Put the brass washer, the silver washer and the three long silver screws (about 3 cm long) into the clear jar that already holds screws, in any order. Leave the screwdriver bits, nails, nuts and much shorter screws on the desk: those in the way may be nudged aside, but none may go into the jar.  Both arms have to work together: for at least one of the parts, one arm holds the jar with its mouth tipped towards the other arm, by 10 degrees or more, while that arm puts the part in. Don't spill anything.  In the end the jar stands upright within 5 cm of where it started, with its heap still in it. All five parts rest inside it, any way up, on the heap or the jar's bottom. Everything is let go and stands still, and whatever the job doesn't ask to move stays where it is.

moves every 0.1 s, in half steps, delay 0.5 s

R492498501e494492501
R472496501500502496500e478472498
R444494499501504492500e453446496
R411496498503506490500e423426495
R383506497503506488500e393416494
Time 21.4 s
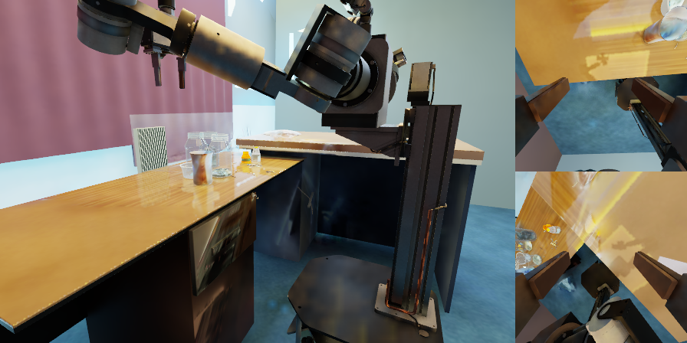C513 R613465633471595513592524531074e685438670 L440483445498600500553501585075e443446371

R361526491502504484500e361418491
R340550481504502484500e326430488
R324580466504496484500e299452481
R320614447502492482500e278480473
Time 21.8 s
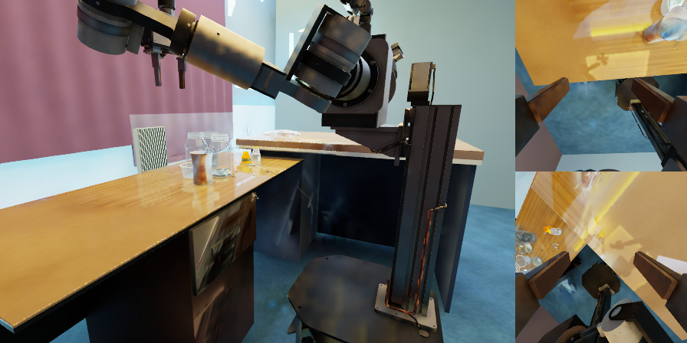C513 R603464633474596514593521529074e677431669 L440483445498600500553501585074e443446371

R324646424502488484500e265516462
R340672401499484486500e268552452
R366688376495482486500e281582440
R396694355493478487500e302606426
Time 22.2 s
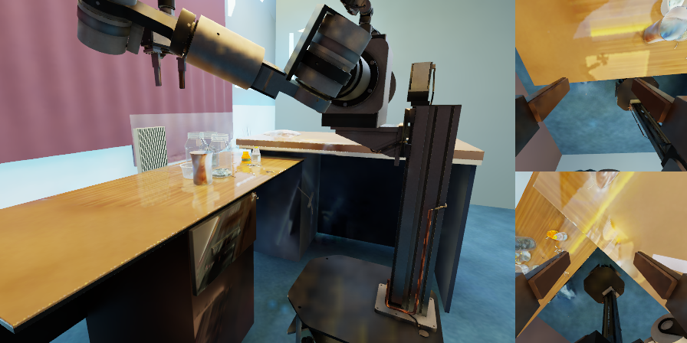C513 R570472630484597517595510528074e645416666 L440483445498600500553501585074e443446371

R422694337489478489500e326622418
R454674336485480491500e364622416
R479648343485482493500e396612419
R495618360487484495500e423596427
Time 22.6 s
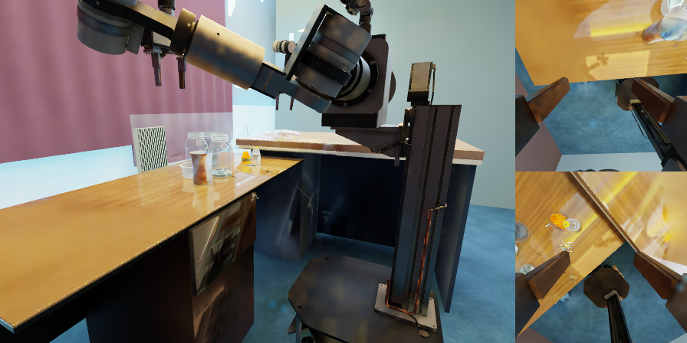C513 R532505611493598516593501537074e597421657 L440483445498600500553501585074e443446371

R506582395489488495500e451572444
R506548437494494497500e473542468
R502518478e491516489
hold
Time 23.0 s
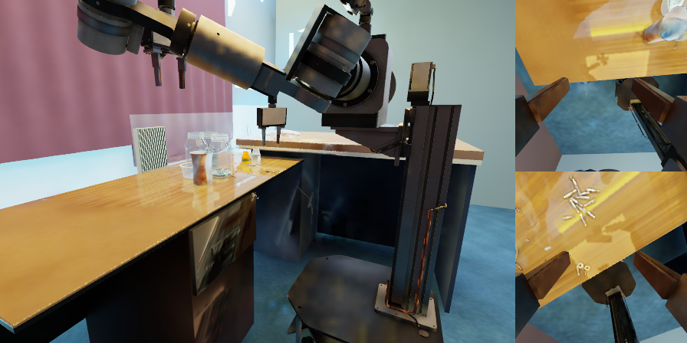C513 R517544577497600506586499552074e562445641 L440483445498600500553501585074e443446371

hold
hold
hold
R499508494500500500460
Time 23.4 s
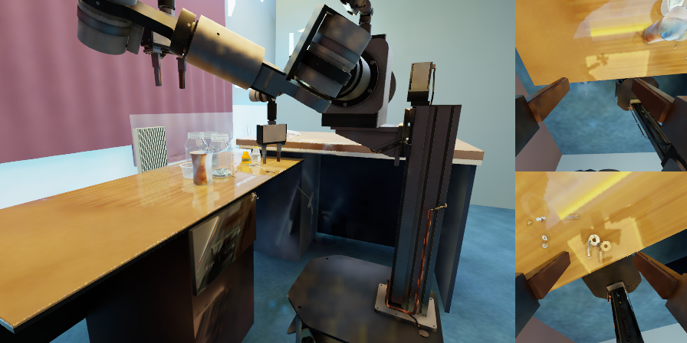C513 R517559558500600500582501558074e552459630 L440483445498600500553501585074e443446371

R497516486500500500460
R497520484500498500461
R497520484500498500479
R497518486500498500494
R497516486
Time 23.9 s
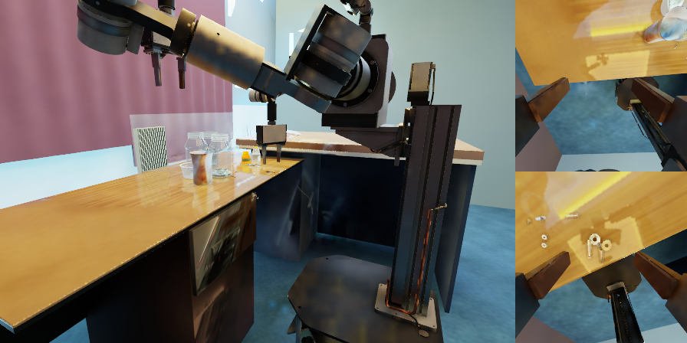C513 R517559558500600500582501558063e551459630 L440483445498600500553501585074e443446371

R499512490
R499512492e496520498
R497512492e496524496
R497512488
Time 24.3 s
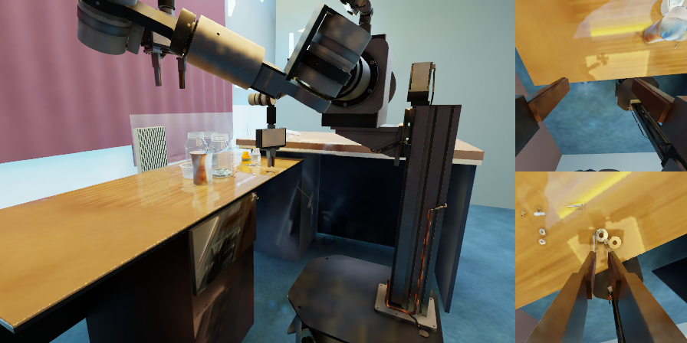C513 R516563554500600499581501558013e550462627 L440483445498600500553501585074e443446371

R499506494
R500508500
R500512500
R500512500
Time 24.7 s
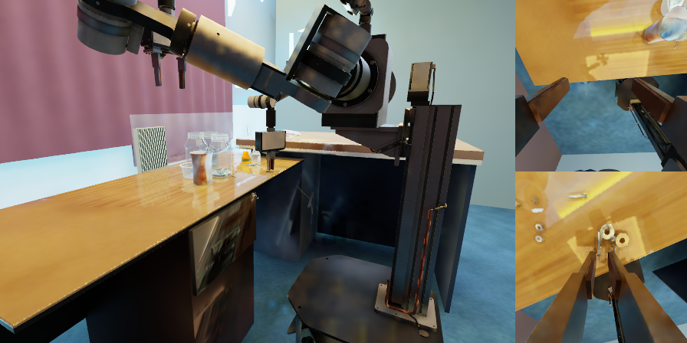C513 R515566552499600500581501559013e549465625 L440483445498600500553501585074e443446371

R500508500
R502506500e501518506
R500504500500498500487e501516506
R500502498498500500487
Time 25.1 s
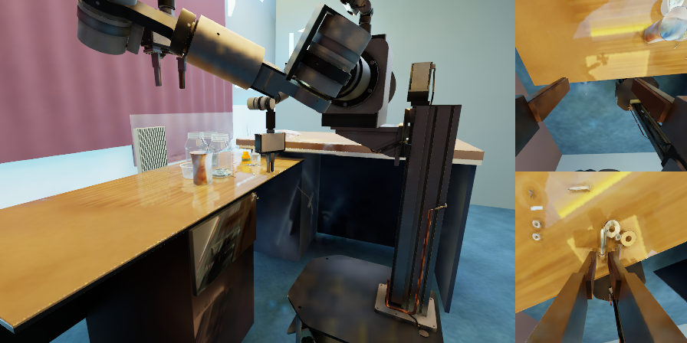C513 R515568551500600499581501559013e548468624 L440483445498600500553501585074e443446371

hold
hold
hold
R500494502
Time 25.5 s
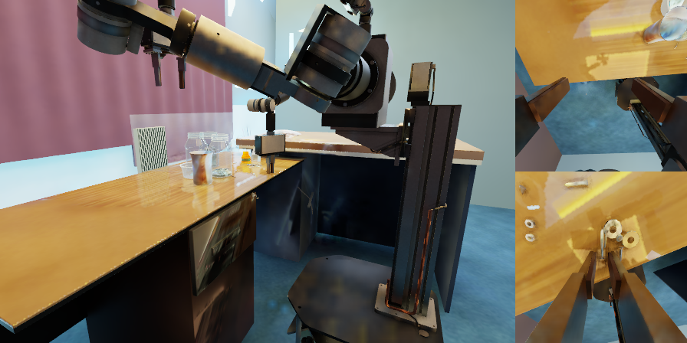C513 R515570551500600500581501559008e548470624 L440483445498600500553501585074e443446371

R500488502
R500480500
R500476500
R500484500
R500496500
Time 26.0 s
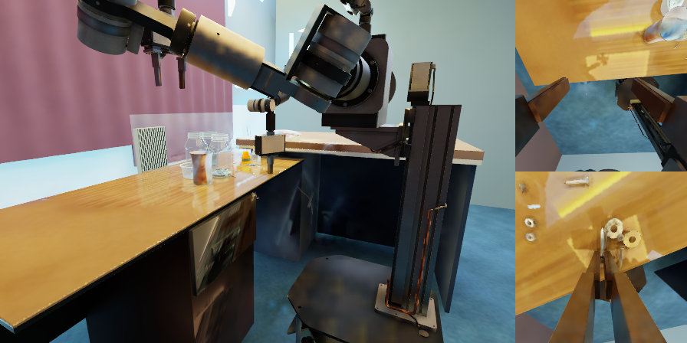C513 R515570551499600499581501559004e548470625 L440483445498600500553501585074e443446371

hold
hold
R441450488491518511497e502474498
R316322467469560533497e514414499
